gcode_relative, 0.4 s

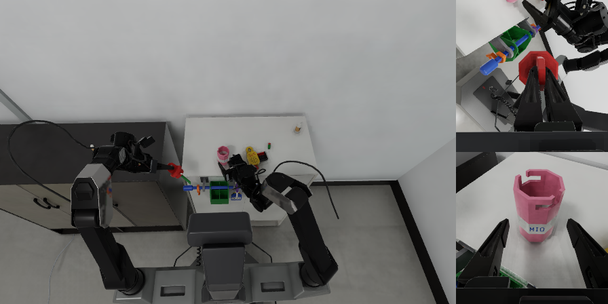R 424 -30 51, 85 45 -26, 47 -88 0, 69. L 342 181 157, 12 -85 -51, -43 -51 74, 6. Camera -81 -7 958, 52 -3 -86, -4 -100 1

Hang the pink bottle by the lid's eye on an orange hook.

T1 G91 G1 X22.1 Y11.0 Z-7.4 A-0.3 B0.2 C-0.4 S65.8
T2 G91 G1 X0.0 Y0.0 Z0.0 A0.0 B0.0 C0.0 S0.0
